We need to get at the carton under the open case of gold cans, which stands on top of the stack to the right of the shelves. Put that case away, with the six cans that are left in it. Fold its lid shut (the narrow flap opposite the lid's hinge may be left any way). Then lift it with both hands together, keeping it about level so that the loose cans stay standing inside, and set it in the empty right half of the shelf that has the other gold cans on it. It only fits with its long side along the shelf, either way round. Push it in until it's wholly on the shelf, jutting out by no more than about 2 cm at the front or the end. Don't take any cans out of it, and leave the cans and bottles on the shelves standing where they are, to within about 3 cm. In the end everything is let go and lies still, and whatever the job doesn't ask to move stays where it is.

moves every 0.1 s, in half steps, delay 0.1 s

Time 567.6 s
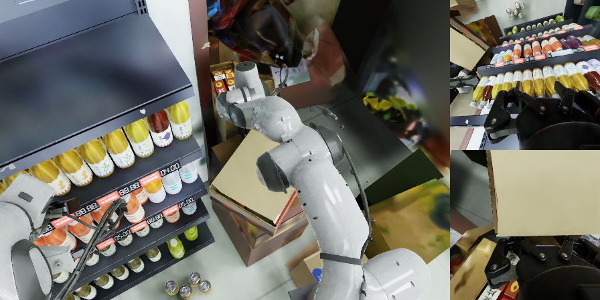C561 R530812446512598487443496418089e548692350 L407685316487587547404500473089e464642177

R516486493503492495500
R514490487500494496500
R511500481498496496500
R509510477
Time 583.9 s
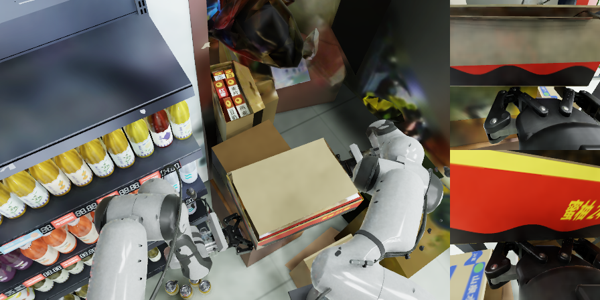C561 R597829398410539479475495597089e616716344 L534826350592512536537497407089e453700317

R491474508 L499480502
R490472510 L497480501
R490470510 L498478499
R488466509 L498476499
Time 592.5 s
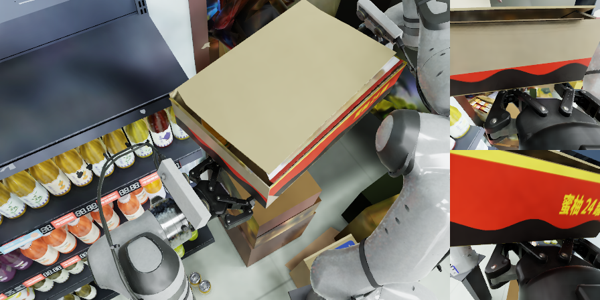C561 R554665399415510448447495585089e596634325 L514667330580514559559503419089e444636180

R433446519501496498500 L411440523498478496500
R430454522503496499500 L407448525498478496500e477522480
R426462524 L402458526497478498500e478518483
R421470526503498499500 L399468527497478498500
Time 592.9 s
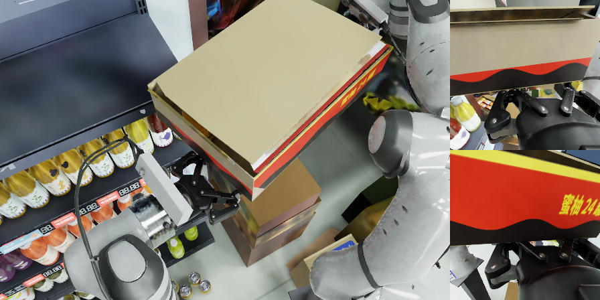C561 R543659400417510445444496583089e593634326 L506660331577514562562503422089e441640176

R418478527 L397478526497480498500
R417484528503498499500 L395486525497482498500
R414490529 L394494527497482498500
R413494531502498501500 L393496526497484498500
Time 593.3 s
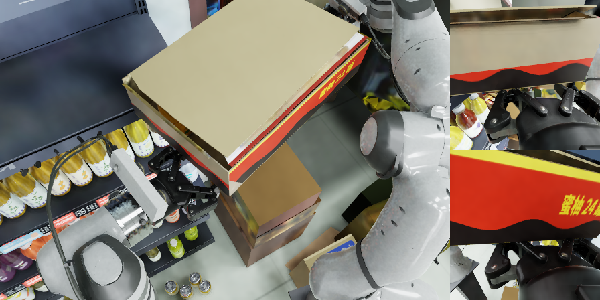C561 R531657402419511443442496582089e589635327 L494657332575514565565503424089e439642175

R413496531 L394498524497484498500
R414496529 L394498524498486496500
R413494531502500501500 L396498523498486496500
R413494531 L397498522498486496500
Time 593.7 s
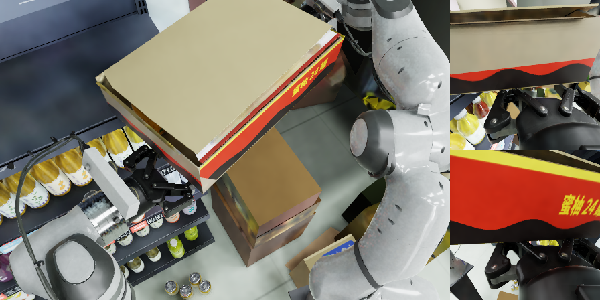C561 R518658404420511441441496580089e585637330 L482658334573514567567503426089e439643174

R412492532502500501500 L397498522498488499500
R412492532 L397500522498488499500
R411492534503500502500 L399498523498488499500
R412492537 L400498525498488499500
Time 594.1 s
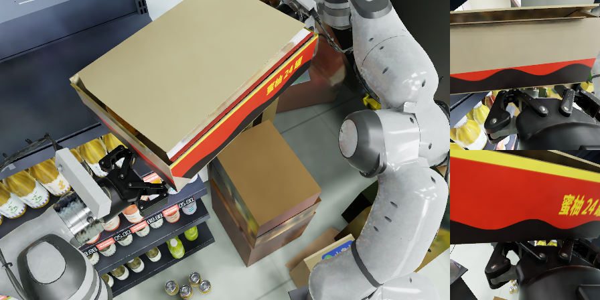C561 R505659405421511439439497579089e581639333 L470659335572514568569502428089e440643174

R411492539503500502500 L399496527498488499500
R412492541 L397494531498488499500
R412492541 L398494533500490500500
R413494542502502504500 L398494533499490502500
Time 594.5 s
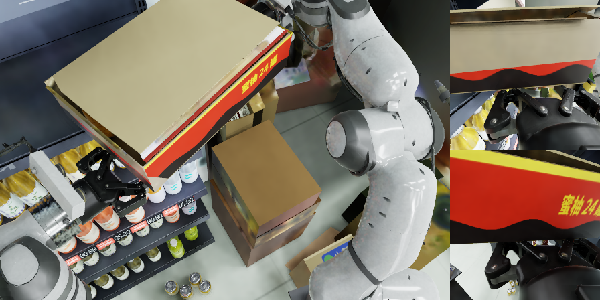C561 R492659406423512437437497577089e576644337 L459660336570513570571501429089e441642175

R439492538 L420494530499490502500
R443490539 L427494530499490502500
R450490538502504504500 L433494528499492502500
R457488535502506504500 L442492524499494502500
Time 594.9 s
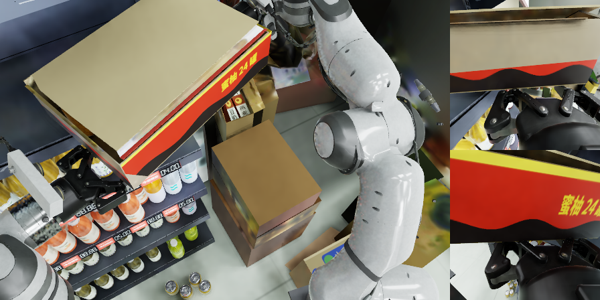C561 R483660408424512436435497576089e572648340 L450660337569514572572501431089e441639177

R457488535502506504500 L442492524500494500500
R459488534502506504500 L445492524500492500500
R462488534502506504500 L449492521500492500500
R469488530502506504500 L456492521499494502500
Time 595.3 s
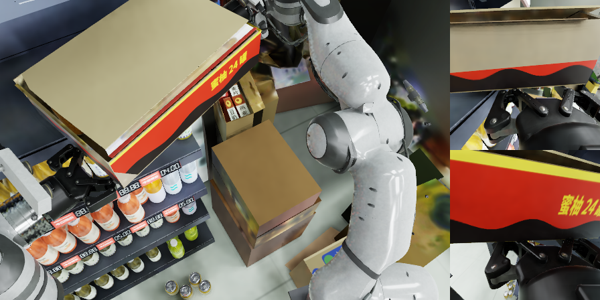C561 R478660409425512435435497576089e569652343 L445660338568513572573501431089e440637179

R471490530502506504500 L460492518499494502500
R473490531502506504500 L460492518499494502500
R471490530502508504500 L460492518500494500500
R471490530502508504500 L460492518502494501500
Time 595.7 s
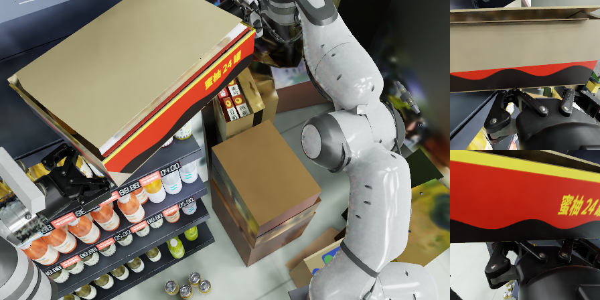C561 R476660410425512435434497575089e567655344 L443660339568514572573501431089e440636181

R471490530501508503500 L460492518502494501500e511478525
R477490528501508503500 L465492517502494501500e513480521
R481490528501508503500 L468490516499494502500
R484490528502508504500 L472490516500494500500
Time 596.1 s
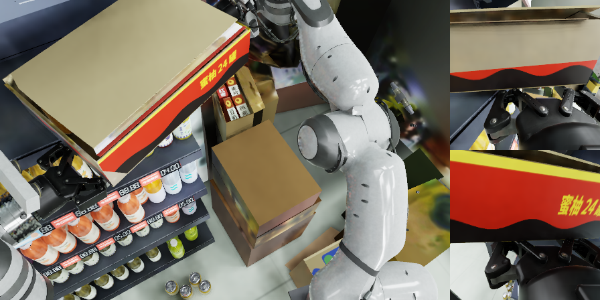C561 R473660410425512434434497575089e566657345 L441661339568514572573501431089e441635182

R488490528502508504500 L475490516500494500500
R489488526502508504500 L478490515500494500500
R489488526502508504500 L478490515500494500500
R492492526501508503500 L479490513502494501500
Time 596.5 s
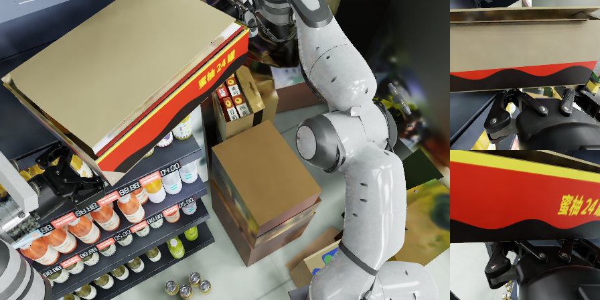C561 R473659411425512435434496575089e566658346 L440660339568514572573501432089e441634183

R494494522502508501500 L482492511500494500500
R499498518500506500500 L487494506
R502500513 L492496502
R505500507 L496496500
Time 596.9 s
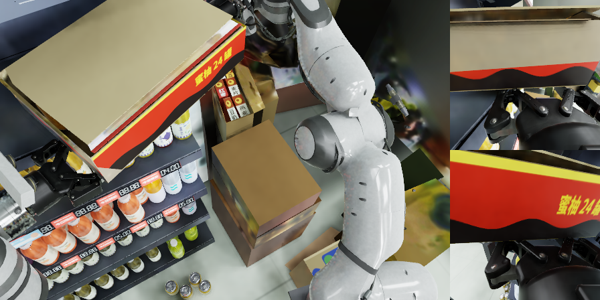C561 R471659413423512437436495577089e565659346 L438660341567515573574502432089e441633184

R504500505
R504500500
R504500500
hold
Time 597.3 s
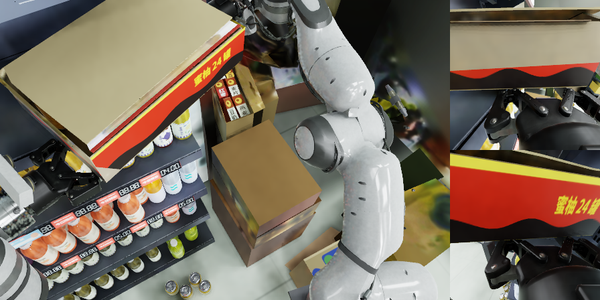C561 R471659413423512437436496577089e565660347 L437659341566514574574501433089e442633184

hold
hold
hold
hold
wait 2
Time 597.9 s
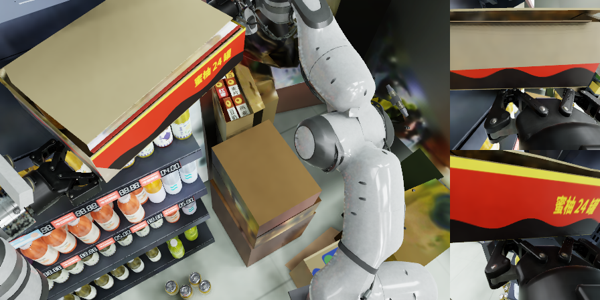C561 R472659414423512438437495577089e565660347 L438659341566514574574501433089e442633184

R500500496
R500500496
R500500496
R500500496
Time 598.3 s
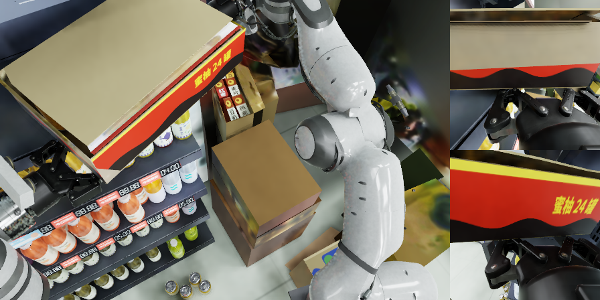C561 R472659414423511438437495577089e565660347 L438659341566514574575501434089e442633184

R500500496
R500500496
R500508496 L502508501
R500516496 L502514501
R500526496 L502526501
R500534496 L500534500
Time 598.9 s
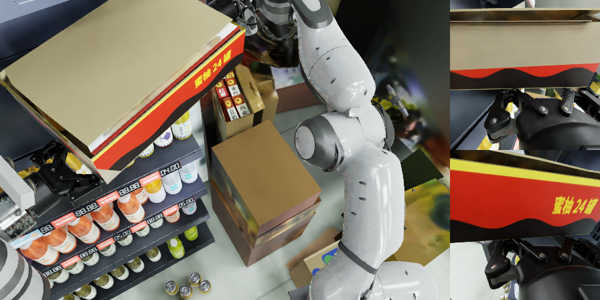C561 R472660414423511437437497577089e565660347 L438661341565514574575501434089e442633184

R498536496 L499536502
R499536497 L499536502
R499532497506500501500 L498530503
R498528499506500501500 L497528505
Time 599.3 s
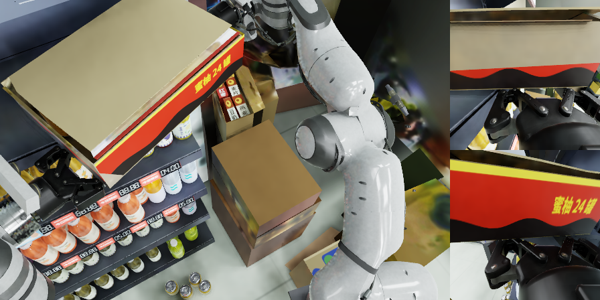C561 R472664413423510436436498577089e566660347 L438665340565514574575500434089e442633184

R500526500506502501500 L499524506
R499526502506502501500 L498524508
R499526502509502501500 L498524508
R500526500507502500500 L498526508
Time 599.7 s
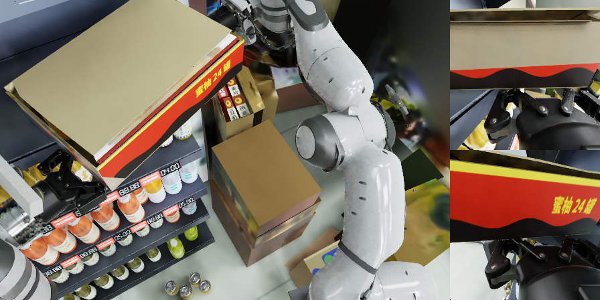C561 R472667413423509436436497577089e566660347 L438668340565514575575500434089e441633184

R500530500505502499500 L498528508
R502534501506502497500 L497532505
R502536504506502497500 L495536504
R504542505506500497500 L493540500e499482522
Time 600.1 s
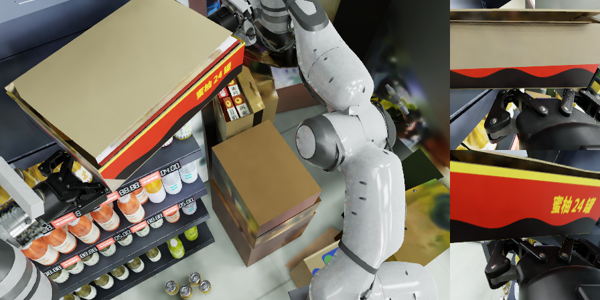C561 R472667414423509437436496577089e566660347 L438668340565513575575501434089e441633184

R508544507505500496500 L489542498e501482522
R508548509505500496500 L489546496
R508552509505500496500 L488548493
R507554511505500496500 L491550492
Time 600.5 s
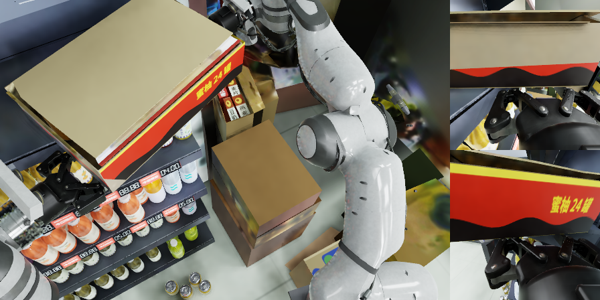C561 R473667414423509437437496577089e567660347 L436668340564512576576503435089e441633184

R515554513505500496500 L490550485495504501500
R522554517506502494500 L487552479495504501500
R533552523504504493500 L480552467493504500500
R540550527505504491500 L476552458492504502500
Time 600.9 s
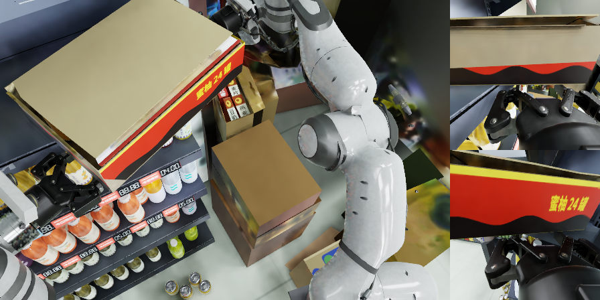C561 R475668416422509439438496579089e568660347 L433668338563510577577503436089e442634183

R548550530504506489500 L474550448491504504500
R551548532504506489500 L474550441488506505500
R556544530504506486500 L480540438483506506490e552510490
R557540528504506486500 L484530435476506509490e562512489
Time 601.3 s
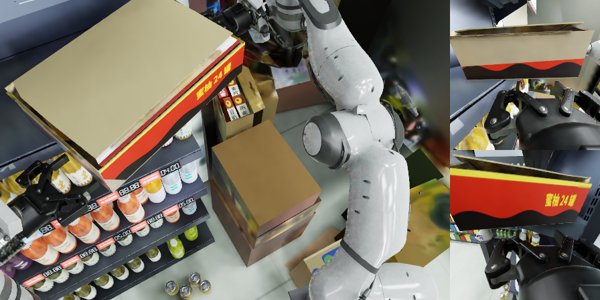C561 R482668421419510443442497582089e571659347 L427667332562510577577506437087e447636181

R563532518502510485500 L491512435467504513478
R567526508502514485500 L497496436460504518486
R573514489502522485500 L511486437452500523468
R576506477501530487500 L521482436448496526477
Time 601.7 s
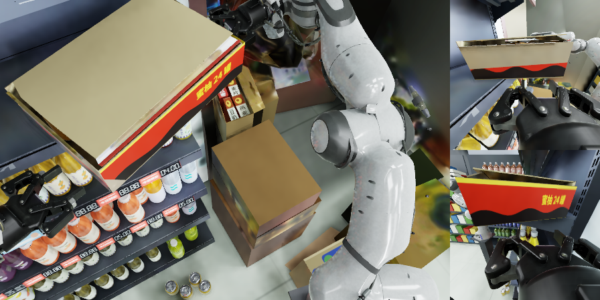C561 R492666425415512448448499585089e576654344 L426660323561523576577506436064e458641177

R557514473503526488500 L521504452455496518481
R555512456504528489500 L529514454456490516469
R554512446503530490500 L536522454455486513478
R547518446504528493500 L534530457458486513482
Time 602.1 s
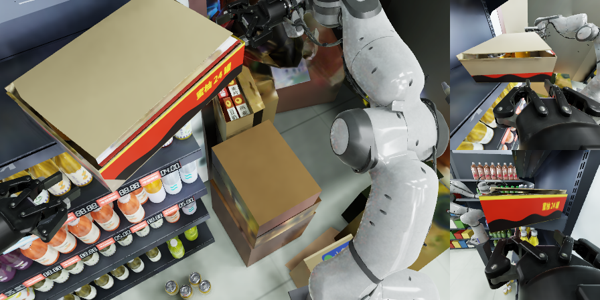C561 R501660423409514460460501592089e580640333 L431651316554539574579506439038e470647175

R554512439504530493500 L544530456458480513474
R556508435505534491500 L554532455459474511483
R548512440505530491500 L548538461463474509485
R549508436505530491500 L554542471463468509484
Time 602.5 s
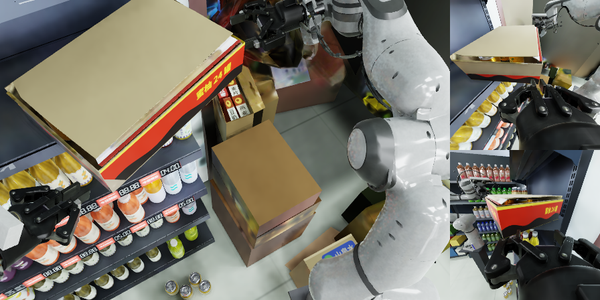C561 R509654417404514474474502596089e582627318 L441647311545550574584505446012e481656174

R543508437507528492500 L552546482466466506491
R534514448507522492500 L538550490467470504493
R529518454507518492500 L531552502472470500500e562540524
R524522463506516494500 L522552510476472498500e551528527
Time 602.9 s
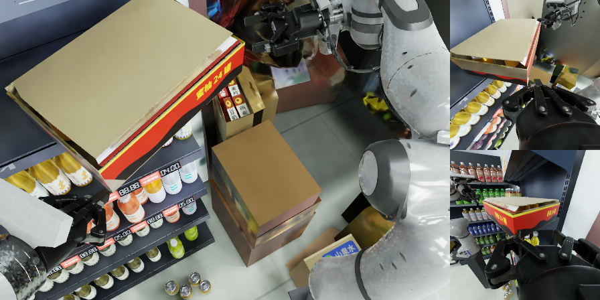C561 R514650410402515485486502599089e581620303 L451646308531558575591505458003e491667174

R520524470506514494500 L516550516480476495500
R516526477506510494500 L508550518481480493490
R512530484506506494500 L500548521483482493497
R506532490506502494500 L495548520483484493500
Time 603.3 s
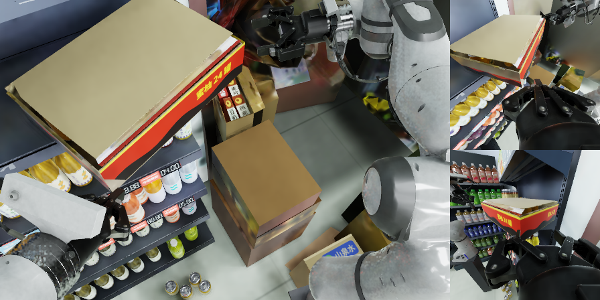C561 R517648406401514491492503600089e579617295 L456646310524560576594505466000e496673176

R502534497506500494500 L491546523483486493500
R503534499506500494500 L489544524486486492500
R502534501507500492500 L488542525486486492500
R502534501507500492500 L485540526488486493500
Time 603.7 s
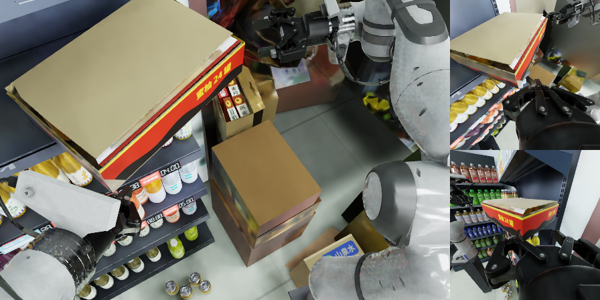C561 R517648406401514492493502600089e579617294 L459647311522561576595504469000e498674177

R500530500506498494500 L483540522488486493500
R499524497504498493500 L477540519488488493500e499480506
R499518497501498494500 L473540515488490493500e495478504
R498510499501498494500 L471540514488492493500
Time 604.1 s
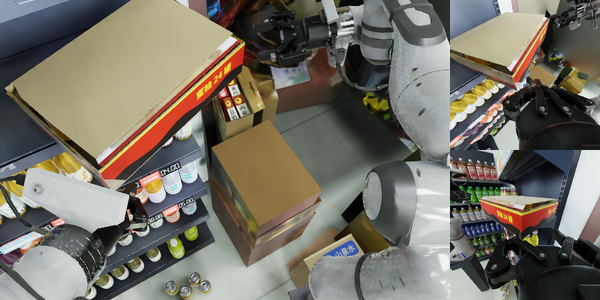C561 R518652406402516493493500600089e579617294 L460647313520560577596504472000e499675177

R497504498 L472542512488494493500
L474542513487494495500
R497498501 L475538511487496495500
R499496502 L481528510490496497500
